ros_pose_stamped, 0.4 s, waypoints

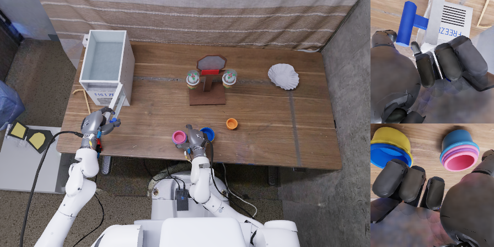R 432 48 81, 20 37 -91, -88 48 0, 93, tips -63 -111 232, -67 -222 232, -22 -142 136, 2 -144 130, 17 -149 127. L 468 346 246, 39 -45 -80, 75 66 0, 28, tips -72 151 214, -71 188 216, -40 149 120, -16 154 117, 1 158 112. Camera 50 49 1221, 38 0 -93, 2 -100 1
right_pose: {position: {x: 0.4323, y: 0.0480, z: 0.0806}, orientation: {x: -0.497, y: 0.840, z: 0.110, w: 0.186}}
right_gripper: {position: 0.0925}
right_thumb: {thumb_x: -0.0631, thumb_y: -0.1112, thumb_z: 0.2324}
right_index: {index_x: -0.0668, index_y: -0.2219, index_z: 0.2321}
right_middle: {middle_x: -0.0220, middle_y: -0.1420, middle_z: 0.1359}
right_ring: {ring_x: 0.0017, ring_y: -0.1441, ring_z: 0.1304}
right_little: {little_x: 0.0172, little_y: -0.1487, little_z: 0.1265}
left_pose: {position: {x: 0.4684, y: 0.3465, z: 0.2456}, orientation: {x: 0.390, y: 0.865, z: -0.130, w: 0.286}}
left_gripper: {position: 0.0281}
left_thumb: {thumb_x: -0.0719, thumb_y: 0.1511, thumb_z: 0.2142}
left_index: {index_x: -0.0710, index_y: 0.1882, index_z: 0.2159}
left_middle: {middle_x: -0.0398, middle_y: 0.1495, middle_z: 0.1196}
left_ring: {ring_x: -0.0156, ring_y: 0.1539, ring_z: 0.1168}
left_little: {little_x: 0.0010, little_y: 0.1575, little_z: 0.1120}

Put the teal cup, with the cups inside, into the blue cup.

right_pose: {position: {x: 0.4320, y: 0.0484, z: 0.0806}, orientation: {x: -0.497, y: 0.840, z: 0.111, w: 0.186}}
right_gripper: {position: 0.0949}
right_thumb: {thumb_x: -0.0631, thumb_y: -0.1114, thumb_z: 0.2325}
right_middle: {middle_x: -0.0219, middle_y: -0.1420, middle_z: 0.1360}
right_little: {little_x: 0.0173, little_y: -0.1487, little_z: 0.1266}
left_pose: {position: {x: 0.4739, y: 0.4112, z: 0.2440}, orientation: {x: 0.389, y: 0.864, z: -0.132, w: 0.292}}
left_gripper: {position: 0.0274}
left_little: {little_x: 0.0010, little_y: 0.1576, little_z: 0.1119}
